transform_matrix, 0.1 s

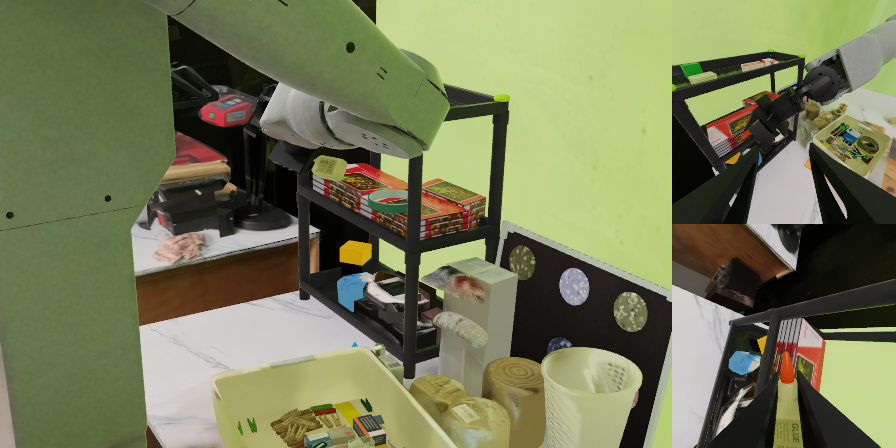R 555 314 324, 55 55 -63, 67 15 72, 19. L 387 372 452, 64 -74 -21, -75 -66 1, 51. Camera -230 -984 743, 51 79 -34, 84 -55 0
right matrix: -0.490 0.673 0.554 0.555 0.824 0.150 0.546 0.314 0.285 0.724 -0.628 0.324; gripper: 0.019
left matrix: 0.145 -0.752 0.642 0.387 -0.152 -0.659 -0.737 0.372 0.978 0.009 -0.210 0.452; gripper: 0.051

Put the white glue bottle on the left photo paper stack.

right matrix: -0.480 0.673 0.563 0.587 0.831 0.144 0.537 0.313 0.280 0.726 -0.628 0.318; gripper: 0.006
left matrix: 0.145 -0.752 0.643 0.387 -0.151 -0.659 -0.737 0.372 0.978 0.010 -0.209 0.452; gripper: 0.052
